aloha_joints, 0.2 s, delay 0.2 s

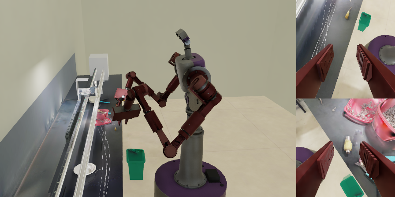R joints 134 -82 -89 -102 41 107 -39, 532 -180 63, 34 51 -79, 84 -55 1, 38. L joints 34 72 -65 -110 -62 105 17, 501 233 143, 20 -54 -82, -94 -33 -1, 35. Base. Camera 436 1738 848, -6 -94 -34, -100 6 0
[0.587, 1.252, -1.138, -1.920, -1.085, 1.829, 0.292, 0.38, 2.337, -1.426, -1.558, -1.773, 0.711, 1.873, -0.679, 0.42, 0.000, 0.000, 0.000]

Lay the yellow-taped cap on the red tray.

[0.587, 1.252, -1.138, -1.920, -1.085, 1.829, 0.292, 0.37, 2.319, -1.430, -1.581, -1.726, 0.693, 1.803, -0.699, 0.41, 0.000, 0.000, 0.000]
